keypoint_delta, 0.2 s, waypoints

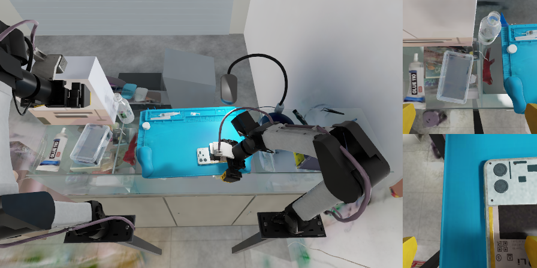R 87 735 323, -56 82 -9, -9 5 99, 94. L -359 456 386, 0 88 47, 100 -1 2, 94. Camera 762, 1 85 52, 100 -2 0

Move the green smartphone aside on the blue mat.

R494481529495503509495492509 L500500500
